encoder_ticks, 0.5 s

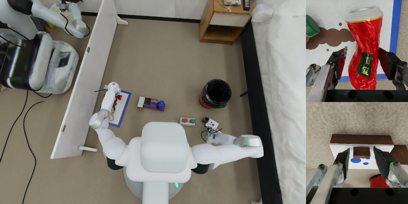R joints -15 18 -88 84 -59 -21 -17, 274 -549 40, 41 -24 -88, 50 86 0, 40. L joints 17 -56 16 -46 -129 7 -64, 554 433 85, 11 16 -98, 97 -25 7, 53. Camera 29 30 1491, 32 1 -95, 5 -100 0
1876,2257,1047,3002,1382,1812,1852,40,2241,1408,2233,1521,576,2131,1322,53

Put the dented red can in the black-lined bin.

1902,2180,1044,3108,1336,1814,1808,42,2241,1408,2233,1521,576,2131,1322,12
